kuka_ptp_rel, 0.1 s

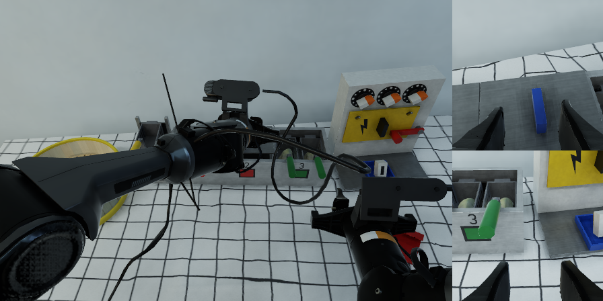R joints 48 95 -29 67 -55 -28, 340 -169 114, 93 -10 -36, -10 -99 2, 31. L joints -38 118 -88 70 25 -83, 496 3 141, 81 -16 -56, -20 -98 -1, 33. Camera 5 20 564, 71 3 -70, -1 -100 -5

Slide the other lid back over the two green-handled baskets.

R: PTP_REL {A1 0.02, A2 -0.17, A3 -0.35, A4 0.56, A5 0.32, A6 -0.65}
R: GRIP(32.4)
L: PTP_REL {A1 0.02, A2 -0.02, A3 0.06, A4 0.02, A5 0.00, A6 -0.02}
L: GRIP(32.5)
